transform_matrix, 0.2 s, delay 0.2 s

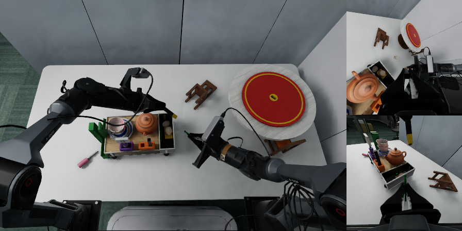R 241 -65 128, 55 68 -49, 82 -57 12, 5. L 304 41 243, 10 -84 -53, -47 -51 72, 10. Camera 2 12 837, 41 -2 -91, -1 -100 1
right matrix: 0.195 0.815 0.546 0.241 0.465 -0.567 0.680 -0.065 0.863 0.121 -0.490 0.128; gripper: 0.005
left matrix: 0.876 -0.471 0.102 0.304 -0.176 -0.511 -0.841 0.041 0.448 0.719 -0.531 0.243; gripper: 0.010

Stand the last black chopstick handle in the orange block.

right matrix: 0.569 0.637 0.519 0.294 0.384 -0.765 0.518 -0.036 0.727 -0.095 -0.680 0.144; gripper: 0.000
left matrix: 0.730 -0.683 0.041 0.230 -0.422 -0.497 -0.759 0.093 0.538 0.536 -0.650 0.248; gripper: 0.000
